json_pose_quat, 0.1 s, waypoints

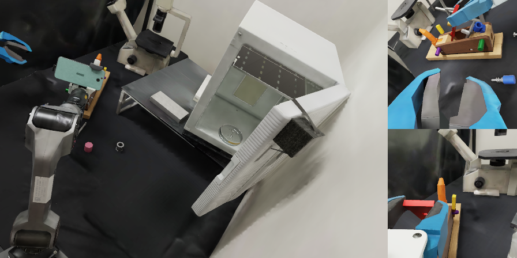R 525 105 167, 84 52 -12, 52 -85 -5, 49. L 365 252 200, 78 -40 -47, -61 -63 -48, 30. Camera -174 -509 867, 74 13 -66, 47 -80 37
{"right": {"position": [0.525, 0.105, 0.167], "rotation": [0.199, -0.725, -0.186, -0.633], "gripper": 0.049}, "left": {"position": [0.365, 0.252, 0.200], "rotation": [0.025, -0.744, 0.428, -0.512], "gripper": 0.030}}

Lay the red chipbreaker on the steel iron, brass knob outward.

{"right": {"position": [0.525, 0.104, 0.155], "rotation": [0.193, -0.727, -0.190, -0.631], "gripper": 0.033}, "left": {"rotation": [0.024, -0.744, 0.428, -0.512]}}
